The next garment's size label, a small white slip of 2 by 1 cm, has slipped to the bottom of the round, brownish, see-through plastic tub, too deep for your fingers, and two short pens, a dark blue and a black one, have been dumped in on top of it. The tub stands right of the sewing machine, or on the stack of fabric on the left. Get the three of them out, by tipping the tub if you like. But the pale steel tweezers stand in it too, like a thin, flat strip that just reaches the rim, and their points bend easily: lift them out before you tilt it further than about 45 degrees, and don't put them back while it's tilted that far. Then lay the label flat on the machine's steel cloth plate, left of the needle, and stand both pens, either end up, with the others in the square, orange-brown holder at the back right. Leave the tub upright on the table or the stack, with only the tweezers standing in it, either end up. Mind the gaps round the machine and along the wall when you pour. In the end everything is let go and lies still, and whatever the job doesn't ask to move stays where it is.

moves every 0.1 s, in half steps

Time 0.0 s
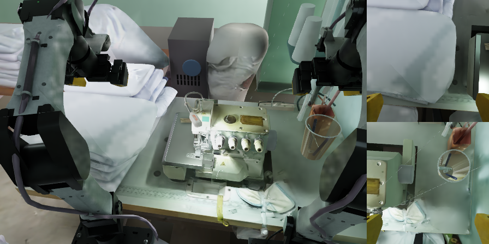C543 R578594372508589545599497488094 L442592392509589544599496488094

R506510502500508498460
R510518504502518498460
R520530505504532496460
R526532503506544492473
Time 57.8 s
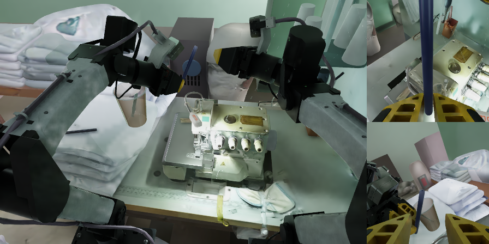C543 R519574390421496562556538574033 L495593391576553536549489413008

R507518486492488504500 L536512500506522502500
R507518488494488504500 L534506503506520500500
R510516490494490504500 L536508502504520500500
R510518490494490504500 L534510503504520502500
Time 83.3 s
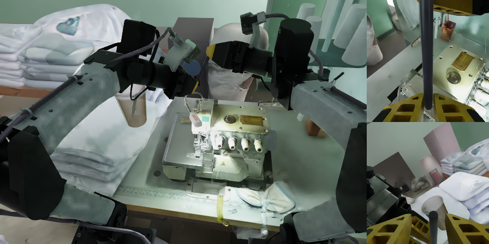C543 R514575395415498553545549575033 L504593392577551538546498411008

R501494514502508502500
R504494510502508502500
R506494510502506502500
R506494508502506502500
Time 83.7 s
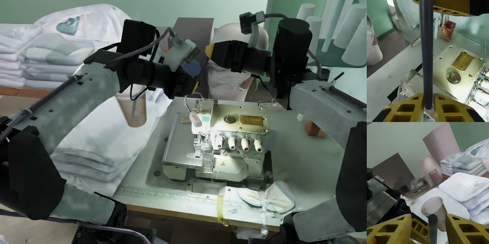C543 R513575395416498554546549574033 L504593392577551538546498411008

R506494508502506500500
R504496506
R504498504
hold
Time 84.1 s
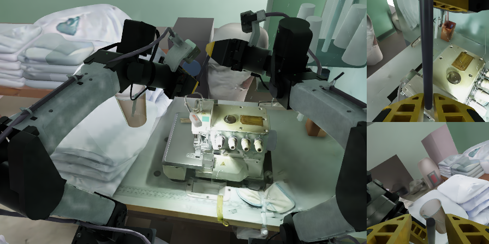C543 R514574396417497555547549573033 L504593392577551538546498411008

hold
hold
hold
R500500500500500500494
R500500500500500500494
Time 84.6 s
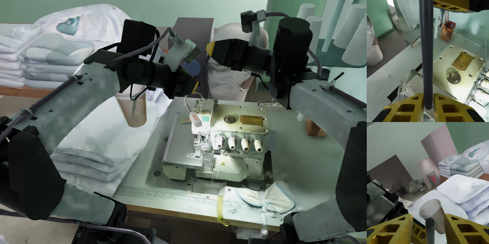C543 R514574396417497556547549573031 L504593392577551538546498411008

R500500500500500500488
R500500500500500500488
R500500500500500500488
R500500500500500500490
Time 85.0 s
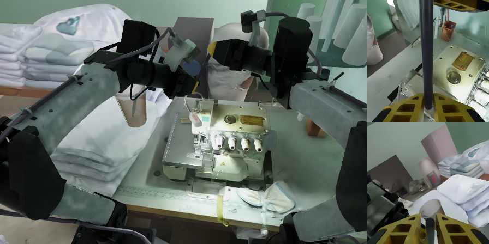C543 R514574396417497556548549573011 L504593392577551538546498411008

R500500500500500500492
R500500498500498500495
R500500498500498500495
R500500498500498500495
R500500498500498500504
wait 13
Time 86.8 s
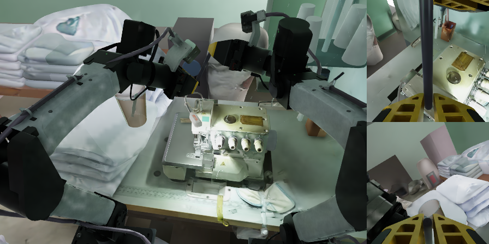C543 R514574397417497556548549573008 L504593392577551538546498411008

hold
L500502500500500500535
L500502500500500500535
L502498500500500500519
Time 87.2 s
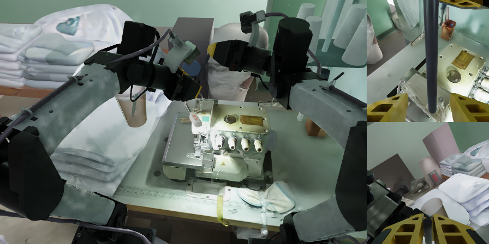C543 R513574396416497554546549574008 L504594392577552538546497411041

R504498506 L502494502
R504500506 L502494502
R502500506 L502492500
R502500504 L486482493
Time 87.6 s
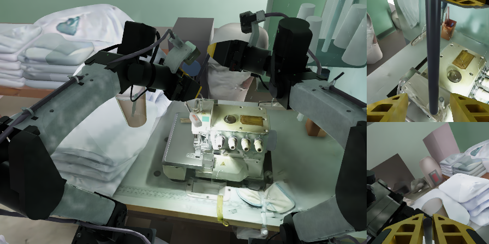C543 R513574396416497554546549574008 L504595392576552538546497411041

R504498504 L469474483
R504500504 L445472476504498500500
R502500504 L427462477510498500500
L443462478512500497500
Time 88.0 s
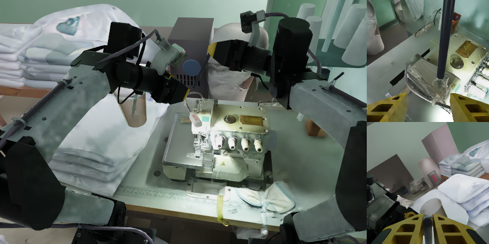C543 R514574396417497555547549574008 L494595389573556540551494414041

R522498491502508498500 L443474482512502499500
R541496482504516496500 L437486485508500502500
R541498478506516496500 L445490486508500502500
R553506474506522492500 L451490486510502502500
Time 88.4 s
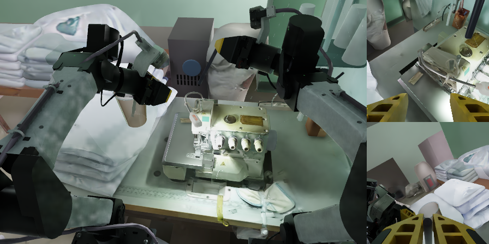C543 R519570393420495560552546572008 L483595389570557544556495417041

R565524473500526490500 L449494484510502502500
R575528475500530490500 L445500484508502502500
R579522475505530488500 L443502484508502502500
R581528476503532486500 L441506485506502502500
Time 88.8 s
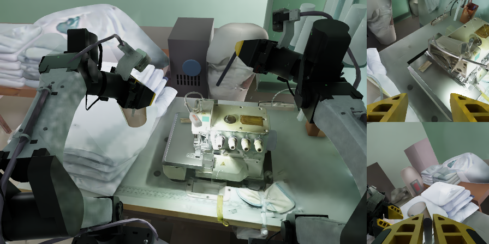C543 R531569388431497573565542563008 L472597388566558547561495421041

R573534483501528488500 L447504486508502502500
R575538487501530486500 L448504490508504502500
R580544491499530486500 L442508495508502502500
R572546495497528488500 L448506498510502504500
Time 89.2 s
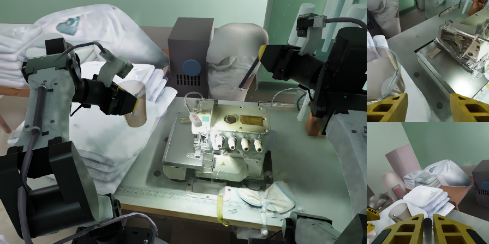C543 R542570385444498583576536553008 L462600386563560549565494424041

R572548499497528486500 L448502500512502503500
R576554505495530486500 L446504500510502504500
R572554507495528488500 L448504504510502502500
R573560511493528488500 L448502508512502503500
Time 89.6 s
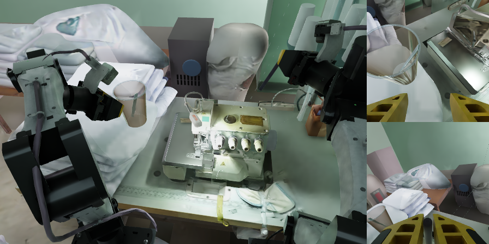C543 R555573385458500591587530540008 L451605386560562551568493427041

R575564515493528486500 L446502510514500503500
R573562515493528486500 L448500512514500503500
R573566521493528486500 L449504514512498501500
R575568527493528486500 L449506516510498502500
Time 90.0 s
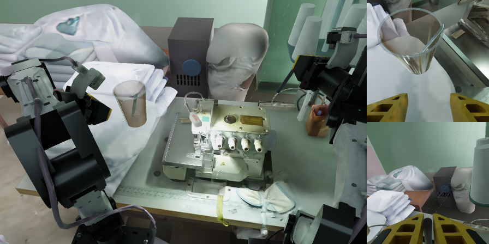C543 R567578387475501597594523524008 L440609388557563554572495430041

R577574529491530488500 L449506516510496500500
R579580531489530488500 L447508520512496501500
R581582530489532488500 L445508524512494501500
R581576526491532488500 L447512524510494500500
